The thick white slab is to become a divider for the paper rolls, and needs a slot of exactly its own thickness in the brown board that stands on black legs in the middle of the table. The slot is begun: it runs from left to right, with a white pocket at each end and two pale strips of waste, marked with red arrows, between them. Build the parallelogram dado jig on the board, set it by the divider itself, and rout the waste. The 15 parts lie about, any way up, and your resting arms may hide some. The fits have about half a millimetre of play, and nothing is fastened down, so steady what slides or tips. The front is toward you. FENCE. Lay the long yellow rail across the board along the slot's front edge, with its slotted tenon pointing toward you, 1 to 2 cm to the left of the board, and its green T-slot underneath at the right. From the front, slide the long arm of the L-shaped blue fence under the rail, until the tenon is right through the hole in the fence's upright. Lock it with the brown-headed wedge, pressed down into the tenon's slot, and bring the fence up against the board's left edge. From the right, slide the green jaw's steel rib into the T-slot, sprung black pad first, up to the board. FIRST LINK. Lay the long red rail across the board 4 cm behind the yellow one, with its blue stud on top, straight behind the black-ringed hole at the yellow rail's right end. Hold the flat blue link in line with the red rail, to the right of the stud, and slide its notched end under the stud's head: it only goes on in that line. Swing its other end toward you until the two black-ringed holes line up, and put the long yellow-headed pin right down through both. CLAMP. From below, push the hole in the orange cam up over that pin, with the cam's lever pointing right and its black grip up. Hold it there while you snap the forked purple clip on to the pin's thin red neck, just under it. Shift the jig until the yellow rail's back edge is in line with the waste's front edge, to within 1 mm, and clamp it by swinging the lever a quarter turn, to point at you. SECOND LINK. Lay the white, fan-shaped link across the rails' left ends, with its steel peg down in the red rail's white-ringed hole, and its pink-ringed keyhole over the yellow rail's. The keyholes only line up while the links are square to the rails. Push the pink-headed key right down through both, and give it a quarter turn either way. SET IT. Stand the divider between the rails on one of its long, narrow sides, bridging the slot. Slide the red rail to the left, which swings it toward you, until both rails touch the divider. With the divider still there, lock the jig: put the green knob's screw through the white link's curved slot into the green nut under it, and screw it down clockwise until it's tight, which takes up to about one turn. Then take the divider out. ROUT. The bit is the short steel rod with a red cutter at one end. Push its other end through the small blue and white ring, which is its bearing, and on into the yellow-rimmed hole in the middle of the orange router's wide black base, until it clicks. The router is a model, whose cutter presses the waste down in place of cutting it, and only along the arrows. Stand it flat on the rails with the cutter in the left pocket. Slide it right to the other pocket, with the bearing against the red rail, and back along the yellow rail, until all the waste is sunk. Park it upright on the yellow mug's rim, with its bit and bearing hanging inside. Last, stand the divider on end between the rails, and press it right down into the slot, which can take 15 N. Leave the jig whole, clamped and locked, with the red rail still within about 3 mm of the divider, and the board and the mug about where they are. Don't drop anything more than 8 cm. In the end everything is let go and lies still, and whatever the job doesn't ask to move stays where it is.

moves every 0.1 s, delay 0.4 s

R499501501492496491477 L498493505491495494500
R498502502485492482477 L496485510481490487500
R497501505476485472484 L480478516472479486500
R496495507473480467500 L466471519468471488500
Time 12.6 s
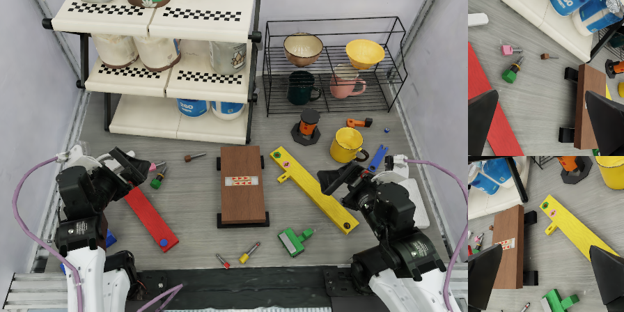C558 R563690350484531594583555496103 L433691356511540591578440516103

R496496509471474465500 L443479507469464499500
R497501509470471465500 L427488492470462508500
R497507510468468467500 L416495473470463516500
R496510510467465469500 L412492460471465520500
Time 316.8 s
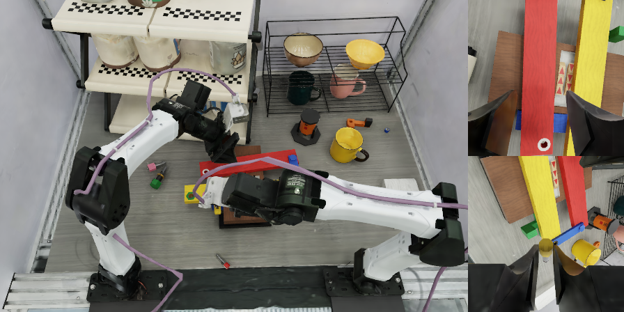C558 R514683336470574560522444580016 L502701375576565504522479405057

R530502528516537544490 L491528466493453542500
R529502526517535543490 L490531473501455539500
R524500521515530539490 L486536486504466529500
R521500518514526535490 L485537498506477520500
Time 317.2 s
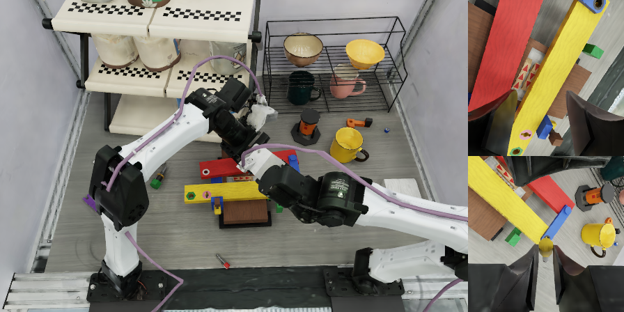C558 R527682345475556579567450556016 L510700364550587503558470424057

R517504515512522530490 L485526505506486512500
R516510512511519526490 L486518507506491508500
R511517509508513518490 L492508507506494505500
R506519507506509513490 L494505507505496504500
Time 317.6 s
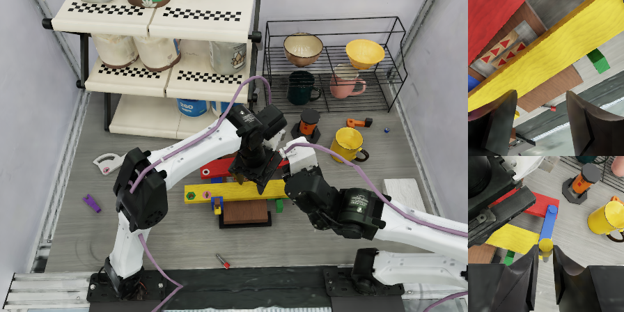C558 R537684351486538592593474525016 L512709353518598508585488449057

R502519506504506509490 L493503505505497505500
R500519504504504507490 L492503505504498505500
R501514504503503505490 L493503503503498505500
R501509503502503504490 L495502502502499503500
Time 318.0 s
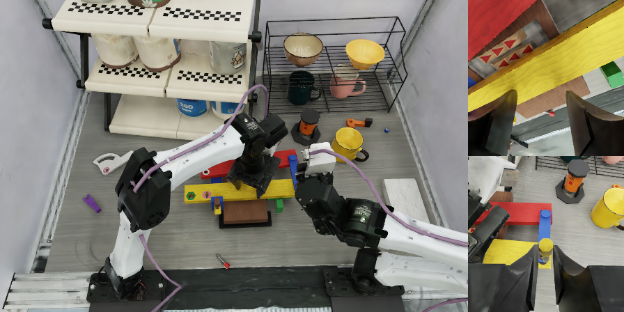C558 R542688354493529596599491509016 L510714353513599510589493456057

R501502503502502504490 L496502500
R501502503502502503490 L497502499
R502502502502502502490
R502503502501502502490 L501498500
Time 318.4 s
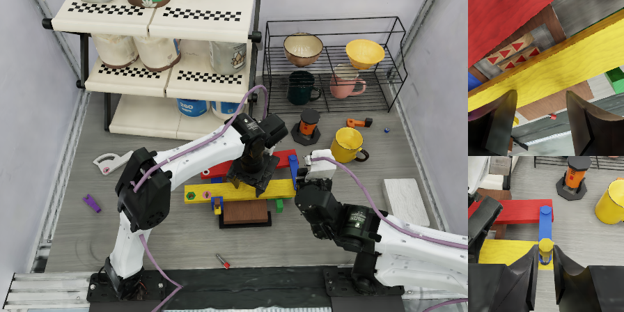C558 R542694354494527596600495507016 L509715355510599514590497457057

R503504501 L502497500
R502502501 L502497500
R501502501 L502497500
L502498500
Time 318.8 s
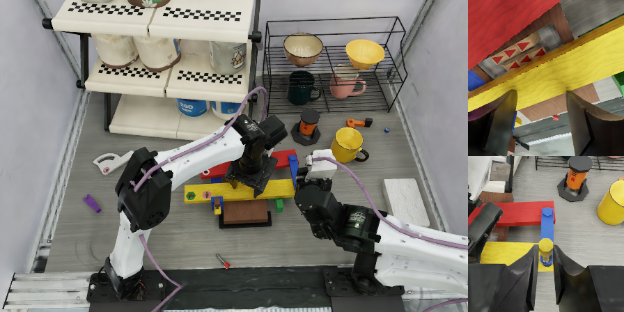C558 R542693354494526596600497507016 L508716355508599514591499458057

L502498500
L502498500
L501498500
L502499501
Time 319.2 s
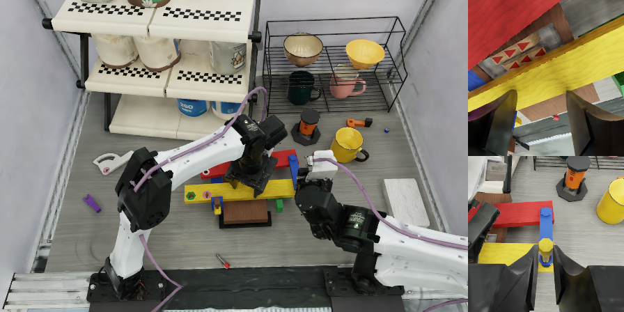C558 R543694355495525597600498505016 L508716355508599514591499458057

L503500502501501499500
L502504501
L501507500500501500500
L499509499499500501500
L499511498
L500513498
L502515497498501501500
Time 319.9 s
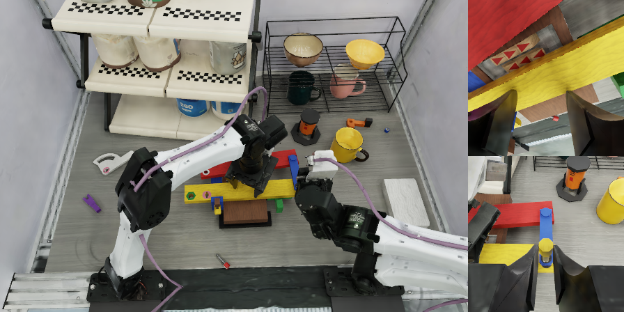C558 R543694355496525597600499505016 L508716355509599515591498458057

L502515497
L501515497497500502500
L500513497497500502500
L500513497497500502500
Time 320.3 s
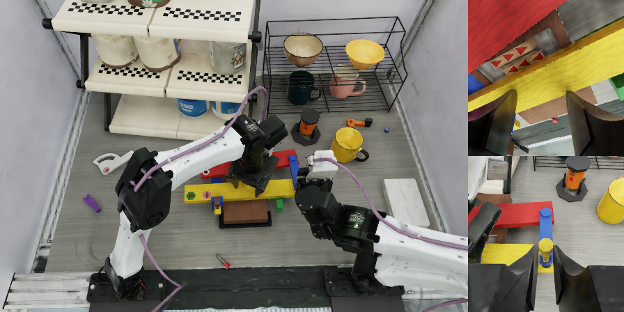C558 R543694355496525597600499505016 L509716355509598515591498458057

L500513497497500502500
L500514496497500502500
L500513496497500502500
L500513497497500502500
L500513497497500502500
L500513497497500502500
L500513497497500502500
L500513497497500502500
L500513497497500502500
L500513497497500502500
R500501502 L500513497497500502500
R501503505 L500513497497500502500
R500503505 L500513497497500502500
R498503503 L500513497497500502500
R494502501501497501490 L500513497497500502500
R494501501501497501490 L500513497497500502500
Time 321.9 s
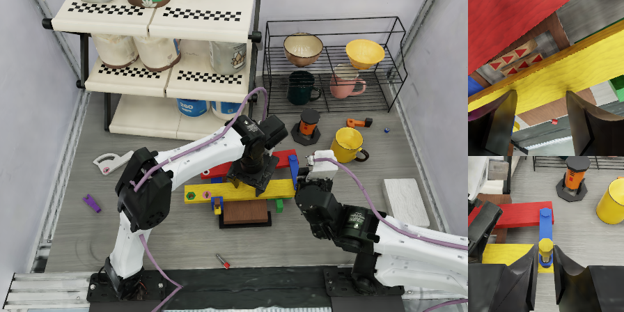C558 R543694355496525597600499504016 L509716356510598516591498458057

R494500501501497501490 L500513497497500502500
R494499500501497501490 L500513497497500502500
R494499500500497501490 L500513497497500502500
R494499500 L500513497497500502500
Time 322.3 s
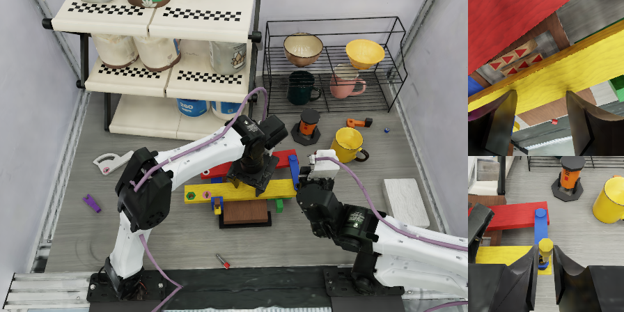C558 R544695356498525597600499502016 L509716356510598516591498458057

R494499500 L500513497497500502500
R495498500 L500513497497500502500
R496498500 L500513497497500502500
R497498500 L500513497497500502500
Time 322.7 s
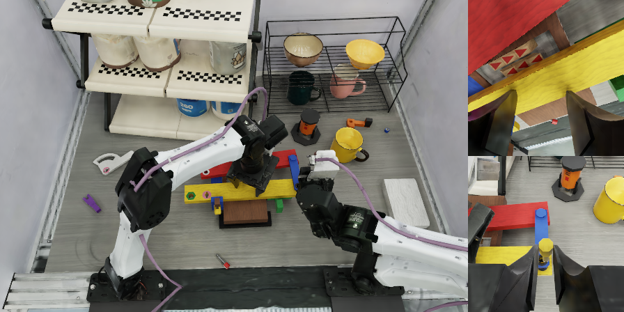C558 R544695356498525597600499502016 L509716356510598516591498458057

L500513497497500502500
L500513497497500502500
L500513497497500502500
L500513497497500502500
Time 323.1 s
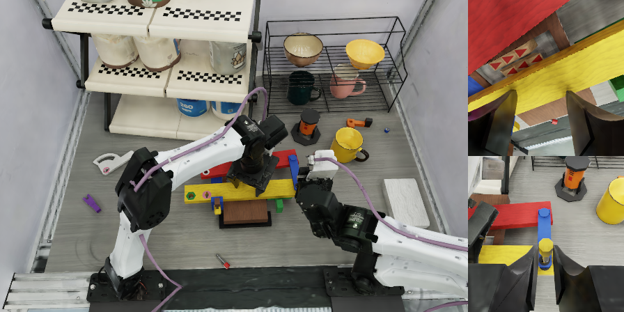C558 R543695356496525597600499505016 L509716356510598516591498458057

L500513497497500502500
L500513497497500502500
L500513497497500502500
L500513497497500502500
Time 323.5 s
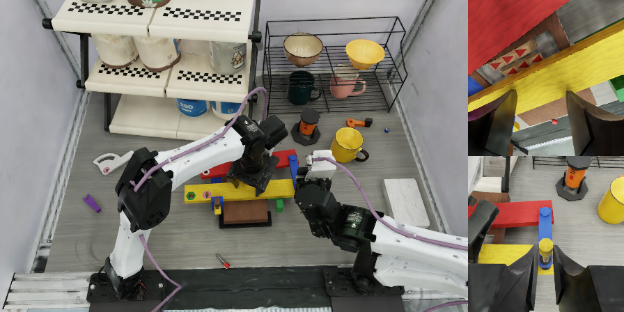C558 R543696356496526597600498505016 L509716356510598516591498458057

L500513497497500502500
L500513497497500502500
R501500500 L500513497497500502500
R501502500 L500513497497500502500
R500504500 L500513497497500502500
R500506500 L500513497497500502500
R501507499 L500513497497500502500
R502508497 L500513497497500502500
R503509495 L500513497497500502500
R504508494 L500513497497500502500
R504508493 L500513497497500502500
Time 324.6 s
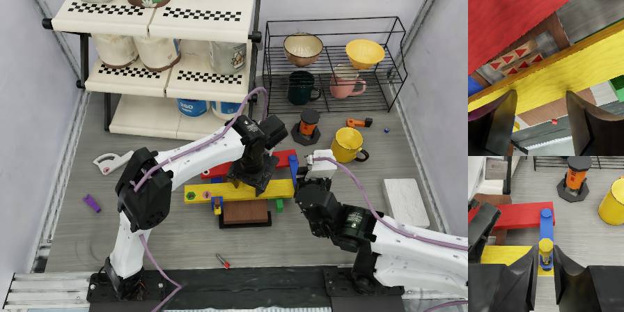C558 R542695356495525597600500505016 L509716356510598516591498458057

R505509493 L500513497497500502500
R506510494499502497490 L500513497497500502500
R507510496499502496490 L500513497497500502500
R507510497499502496490 L500513497497500502500
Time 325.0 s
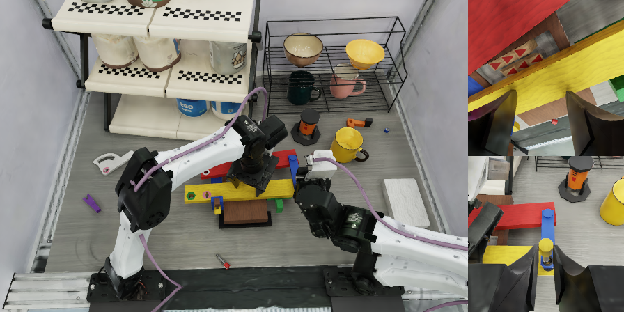C558 R542695356494524597600501506016 L509716356510598516591498458057

R507510497499502497490 L500513497497500502500
R507510497499502497490 L500513497497500502500
R506509497499502497490 L500513497497500502500
R505508498499501497490 L500513497497500502500
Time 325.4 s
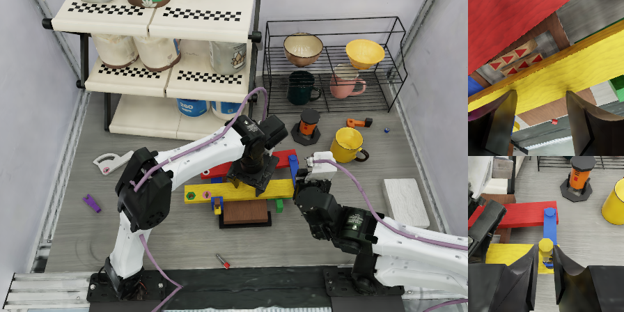C558 R541695355493524597600501506016 L509716356510598516591498458057

R504508498499501496490 L500513497497500502500
R504508498498500496490 L500513497497500502500
R503508498498500496490 L500513497497500502500
R502506499498500497490 L500513497497500502500
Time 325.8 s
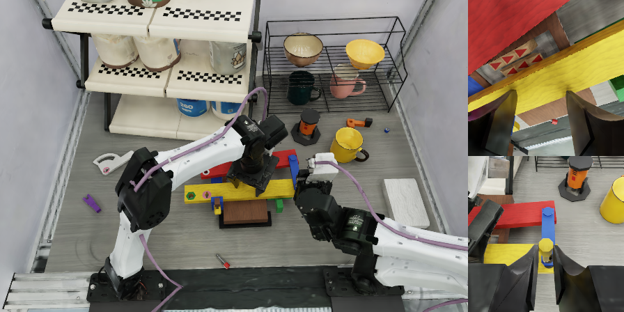C558 R542695355495523597600502505016 L509716356510598516591498458057

R502505499499499497490 L500513497497500502500
R501505499499499497490 L500513497497500502500
R501505499499499497490 L500513497497500502500
R501505499499499497490 L500513497497500502500
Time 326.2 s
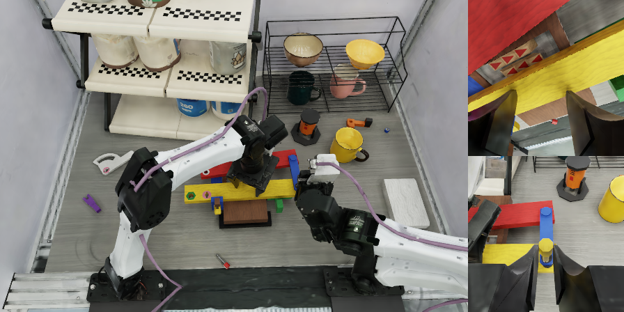C558 R543695355496523597600502504016 L509716356510598516591498458057

R501505499499499497490 L500513497497500502500
R501505499499499497490 L500513497497500502500
R501505499499499497490 L500513497497500502500
R501504499 L500513497497500502500
R501504499 L500513497497500502500
R501504500 L500513497497500502500
R501504499 L500513497497500502500
R501504499 L500513497497500502500
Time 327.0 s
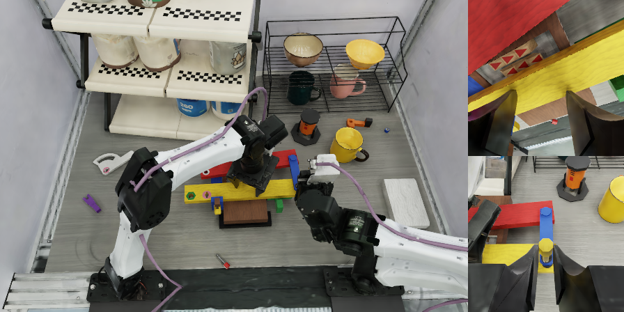C558 R543695355496523597600502504016 L509716356510598516591498458057

R501504499 L500513497497500502500
R501504499 L500513497497500502500
R501504499 L500513497497500502500
R501504499 L500513497497500502500
R501504499 L500513497497500502500
R501501499 L500513497497500502500
R501499499 L500513497497500502500
R501498501 L500513497497500502500
R501497503 L500513497497500502500
R501497506 L500513497497500502500
R500497508 L500513497497500502500
R500497508 L500513497497500502500
R499497507 L500513497497500502500
R495491505501499504490 L500513497497500502500
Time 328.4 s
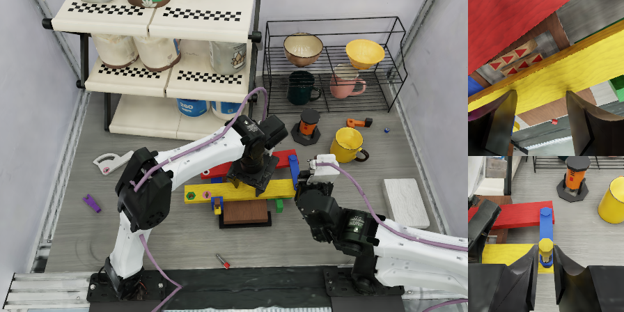C558 R543695355496523597600501504016 L509716356510598516591498458057

R495490504501500505490 L500513497497500502500
R495490504501500505490 L500513497497500502500
R495490504501500505490 L500513497497500502500
R495490504501500505490 L500513497497500502500
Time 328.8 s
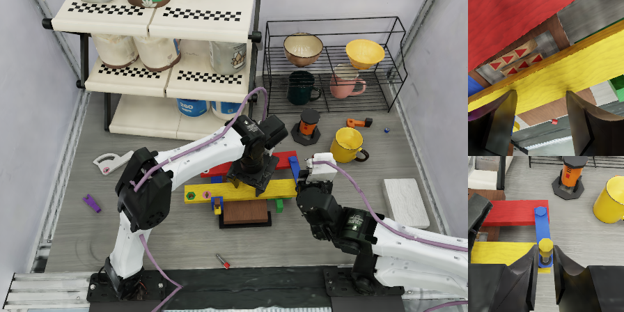C558 R544697356497525597600495505016 L509716356510598516591498458057

R495490504501500505490 L500513497497500502500
R495490503501500505490 L500513497497500502500
R495490502502500505490 L500513497497500502500
R495491501502500505490 L500513497497500502500
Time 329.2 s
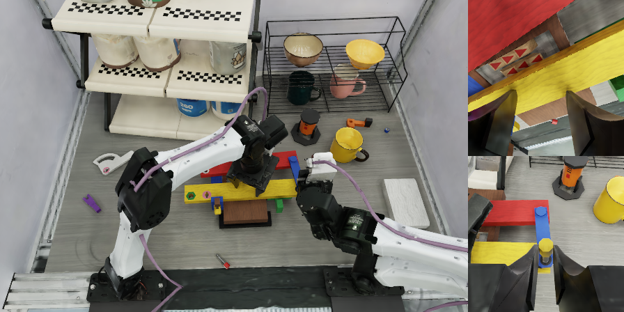C558 R544697356497525597600495505016 L509716356510598516591498458057

R496491501502500505490 L500513497497500502500
R496491501502500505490 L500513497497500502500
R496491501502500505490 L500513497497500502500
R497492501502500504490 L500513497497500502500
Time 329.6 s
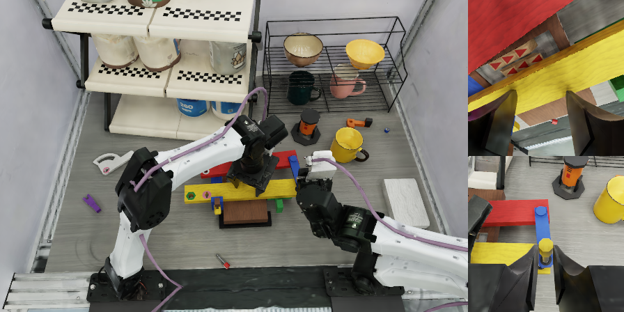C558 R544697356497526596600495505016 L509716356510598516591498458057

R498493501502501503490 L500513497497500502500
R498494501502501502490 L500513497497500502500
R499494502 L500513497497500502500
R500495502 L500513497497500502500
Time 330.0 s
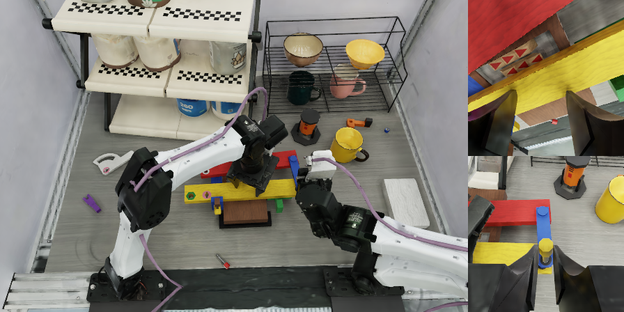C558 R544697356496527596600496505016 L509716356510598516591498458057

R501496501 L500513497497500502500
R501497501 L500513497497500502500
R502498501 L500513497497501502500
R502499501 L500513497497500502500
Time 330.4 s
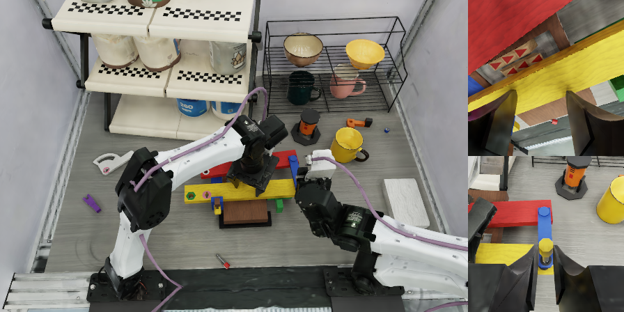C558 R543697357496526596600497505016 L509716356510598516591498458057

R502499500 L500513497497500502500
L500513497497500502500
L500513497497500502500
L500513497497500502500
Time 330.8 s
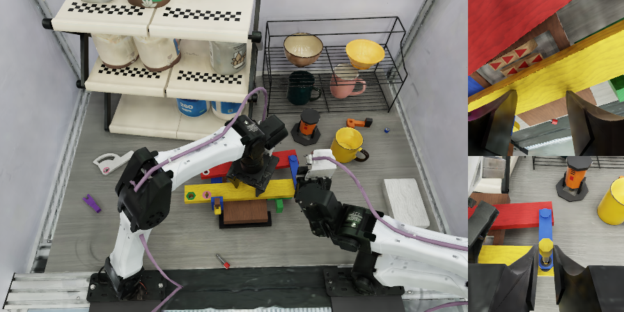C558 R543696357496525597600498505016 L509716356510598516591498458057

L500513497497500502500
L500513497497501502500
R500503499 L500513497497500502500
R500504499 L500513497497500502500
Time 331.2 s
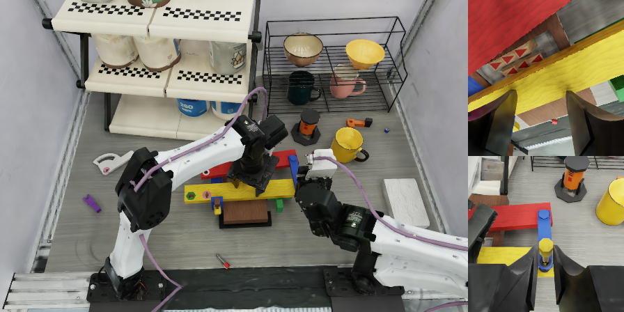C558 R543696357497525597600498504016 L509716356510598516591498458057

R500506499 L500513497497500502500
R500507498 L500513497497500502500
R500509498 L500513497497500502500
R500511498 L500513497497500502500
R500511498 L500513497497500502500
R501512498 L500513497497500502500
R501513497 L500513497497500502500
R501513497498499498490 L500513497497500502500
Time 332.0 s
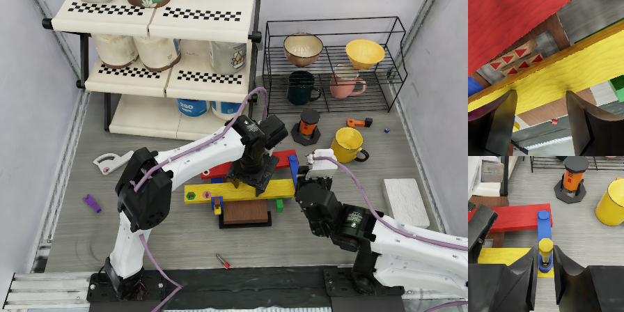C558 R543695357497524597600499503016 L509716356510598516591498458057

R501514497498499498490 L500513497497500502500
R501512498 L500513497497500502500
R501511498 L500513497497500502500
R501510497498499497490 L500513497497500502500
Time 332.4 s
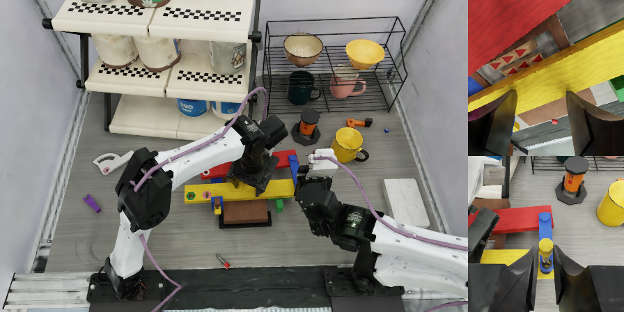C558 R543695357497523597600500503016 L509716356510598516591498458057

R501510497497498497490 L500513497497500502500
R501509497497498497490 L500513497497500502500
R501507498498498497490 L500513497497500502500
R500507498498498497490 L500513497497500502500
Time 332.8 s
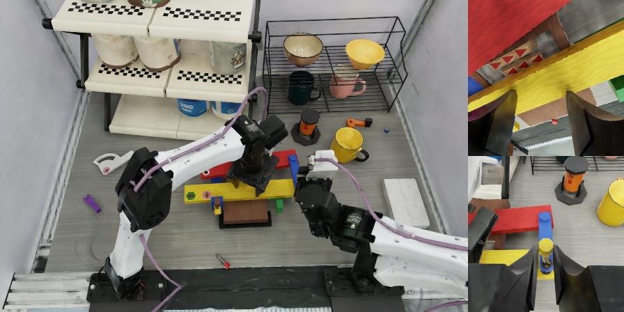C558 R543695357497522597600501503016 L509716356510598516591498458057

R501507498498498497490 L500513497497500502500
R501507498498499497490 L500513497497501502500
R501507498498499496490 L500513497497500502500
R501506499498499496490 L500513497497500502500
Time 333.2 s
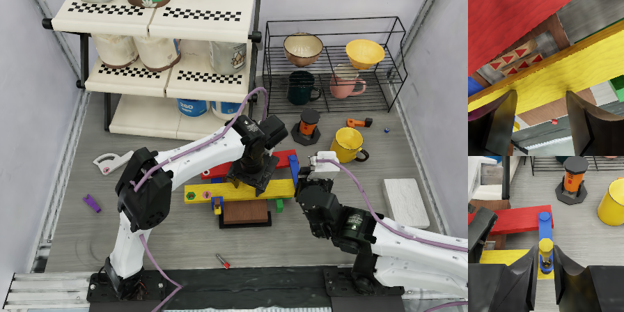C558 R543695357497522598600503502016 L509716356510598516591498458057

R501506499498499496490 L500513497497500502500
R501506499498499497490 L500513497497500502500
R500505499498499497490 L500513497497500502500
R500505499498499497490 L500513497497500502500
R500505499498499497490 L500513497497500502500
R500505499498499497490 L500513497497500502500
R500505499498499497490 L500513497497500502500
R500505499498499497490 L500513497497500502500
R500505499498499497490 L500513497497500502500
R500505499498499497490 L500513497497500502500
R500505499498499497490 L500513497497500502500
R501505498498499497490 L500513497497500502500
R501505498498499497490 L500513497497500502500
R502505497498499497490 L500513497497500502500
R502504496498499497490 L500513497497501502500
R502505496498499497490 L500513497497500502500
R502506495498499497490 L500513497497501502500
R502507495498499497490 L500513497497500502500
R502509496498499497490 L500513497497500502500
R502508496498499497490 L500513497497500502500
R502508497498499498490 L500513497497500502500
R502508497498499498490 L500513497497500502500
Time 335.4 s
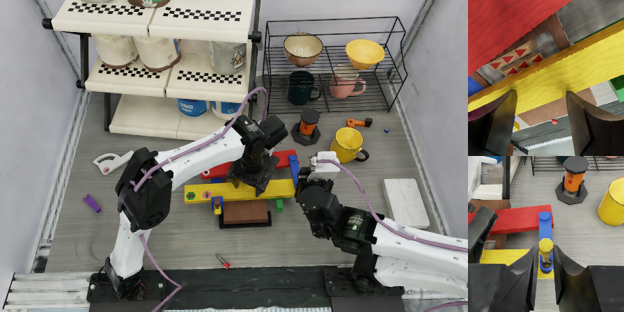C558 R543695357497522598600503503016 L509716356510598516591498458057

R502508497498499498490 L500513497497500502500
R502508497498499498490 L500513497497500502500
R502508496498499498490 L500513497497500502500
R502508497498499498490 L500513497497500502500
R502508497498499498490 L500513497497500502500
R502508497498499497490 L500513497497500502500
R502509497498499497490 L500513497497500502500
R502508497498499498490 L500513497497500502500
R502508497498499498490 L500513497497500502500
R502508497498499498490 L500513497497500502500
R502507497498499498490 L500513497497500502500
R503506497498499498490 L500513497497500502500
R503505497498499498490 L500513497497500502500
R503504497498499497490 L500513497497500502500
R503503497 L500513497497500502500
R502495500 L500513497497500502500
R502495500 L500513497497501502500
R502495500 L500513497497500502500
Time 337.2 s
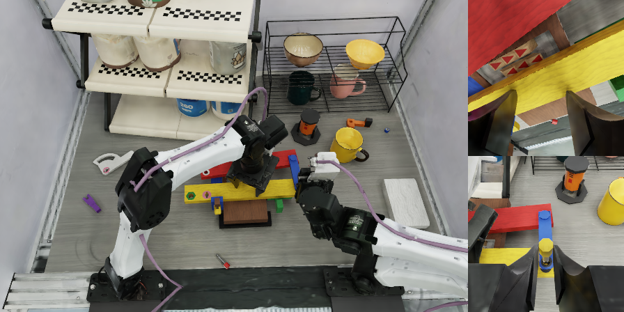C558 R543696356496523597600501504016 L509716356510598516591498458057

R501497500 L500513497497500502500
R501498501 L500513497497500502500
R501499501 L500513497497500502500
R501501501 L500513497497500502500
L500513497497500502500
L500513497497500502500
L500513497497500502500
L500513497497500502500
L500513497497500502500
L500513497497500502500
L500513497497501502500
L500513497497501502500
L500513497497500502500
L500513497497500502500
L500513497497500502500
L500513497497501502500
L500513497497500502500
R501501499 L500513497497500502500
R500500498 L500513497497500502500
R499500497 L500513497497501502500
R498499496 L500513497497500502500
R498499496 L500513497497500502500
R498499496 L500513497497501502500
R499500497 L500513497497501502500
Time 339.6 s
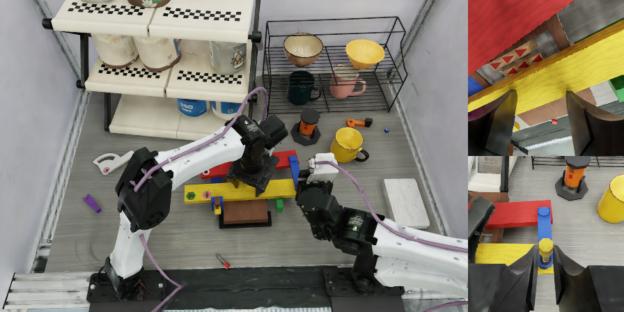C558 R544697356496524597600499505016 L509716356510598516591498458057

R499502497 L500513497497500502500
R501499500501503503490 L500513497497500502500
R501496502503503504490 L500513497497500502500
R501492503503504504490 L500513497498500502500
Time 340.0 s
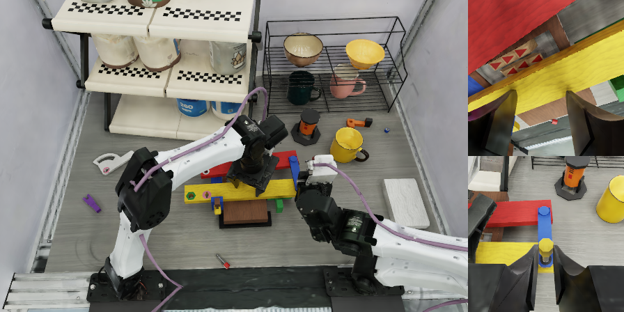C558 R543698355495524597600498505016 L509716356510598516591498458057

R501490503504503504490 L499513497498500502500
R501487503504504504490 L499513497497500502500
R502486503505504505490 L499513497497500502500
R502486503505504505490 L499513497498500502500
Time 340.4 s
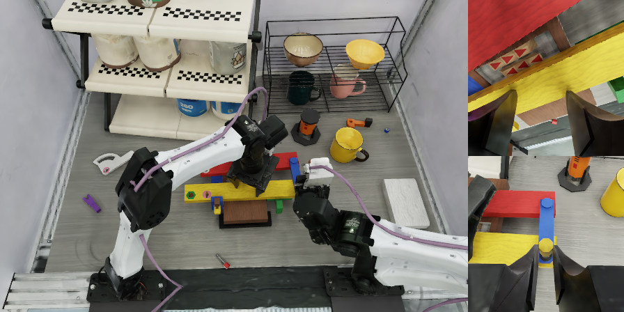C558 R543702354494528596600496507016 L509716356510598516591498458057

R502486503505504505490 L499513497498500502500
R501486503504504504490 L499513497498500502500
R501488504504504504490 L499513497497500502500
R501488504504503503490 L499513497497500502500
R501488504504503503490 L499513497498500502500
R501489504503503503490 L499513497498500502500
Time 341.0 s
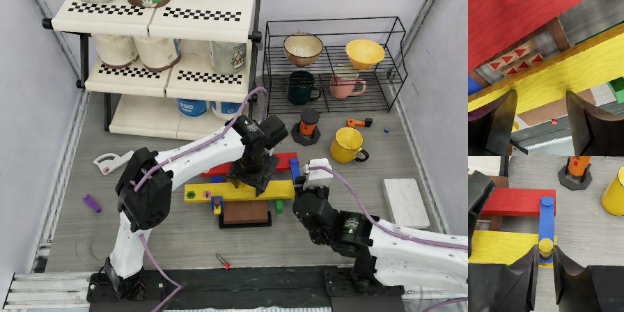C558 R542703353494528596600496507016 L509716356510598516591498458057

R501489504503503503490 L499513497498500502500
R501490504503503503490 L499513497498500502500
R501490504503502503490 L500513497498500502500
R501490503503502503490 L499513497497500502500
R500492502502502502490 L499513497497500502500
R499493501 L499513497497500502500
R499494502 L499513497497500502500
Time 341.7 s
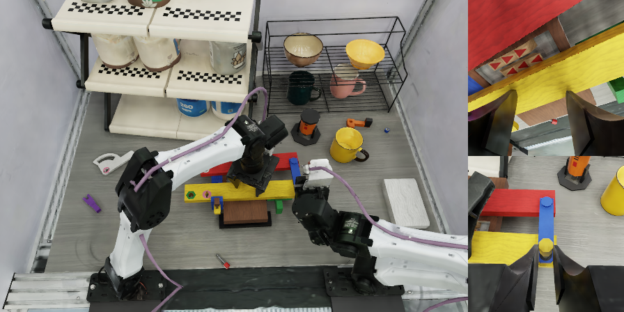C558 R543702354495527596600496506016 L509716356510598516591498458057

R500494502 L499513497497500502500
R499496501 L500513496497500502500
R499498500 L500513496497500502500
L500513496497501502500
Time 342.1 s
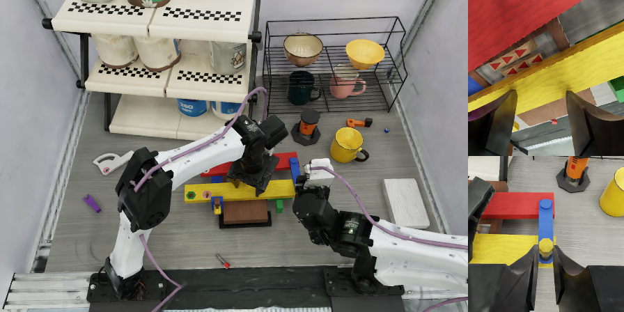C558 R543701354496526596600497505016 L509716356510598516591498458057

L500513496497501502500
L500513496497500502500
R499504501 L500513496497500502500
R499507501 L500513496497501502500
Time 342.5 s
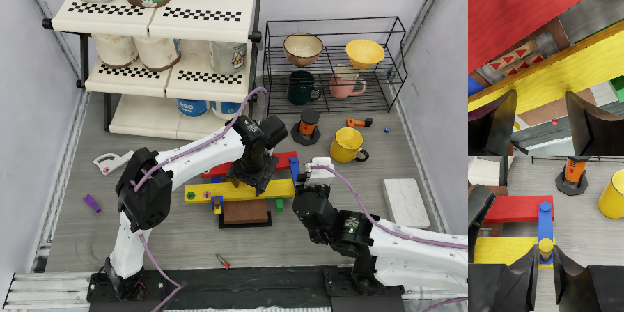C558 R543700354496525597600498504016 L509716356510598516591498458057

R499511501 L500513496497501502500
R498515500499498500490 L500513496497501502500
R499519499 L500513496497501501500
R499522498498497500490 L500513496497501501500
R498522498497497500490 L501513496497501501500
R498524497496497499490 L501513495497501501500
R498526497496496499490 L501513495497501501500
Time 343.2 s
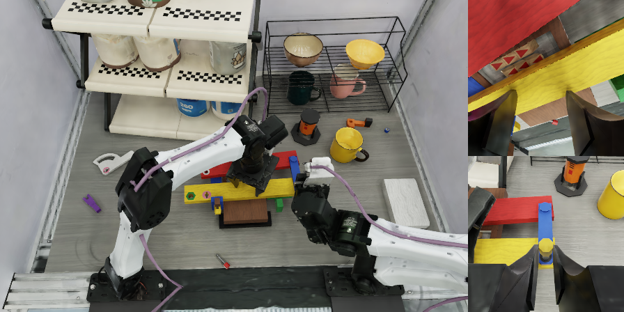C558 R543700355498524597600498503016 L509716356509598516591498458057

R498526497496496499490 L501512495497501501500
R498528497496496499490 L501513495496501501500
R498529496496495499490 L501513495496501501500
R498528496495495498490 L501513495497501501500
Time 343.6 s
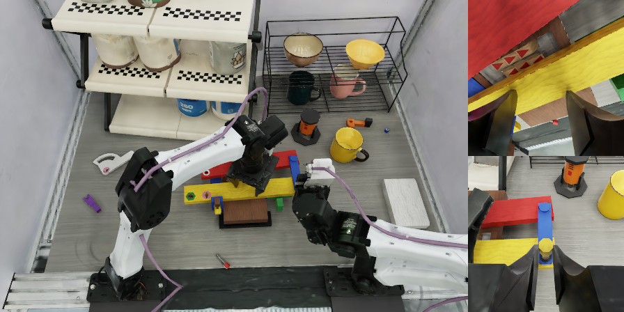C558 R543700355498522597600500502016 L509716356509598516591499458057

R498527495495494498490 L501513495497501501500
R497526495494494497490 L501513495496501501500
R497527494494493497490 L501513495496501501500
R497527494493493497490 L501513495497501501500
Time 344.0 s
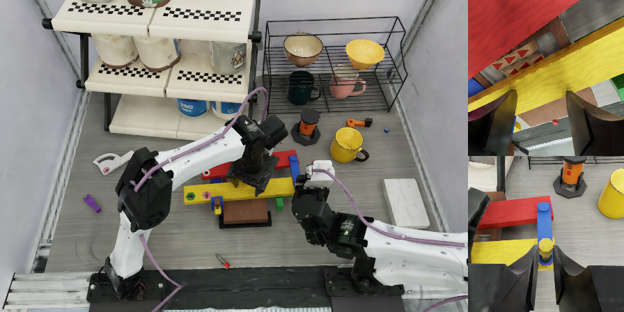C558 R543702356500521598600502500016 L509716356509598517591499458057

R497526494493493497490 L501512495497501501500
R497526494493493496490 L501513495496501501500
R497526494492493495490 L501513495496501501500
R496526493492493495490 L501512495497501501500
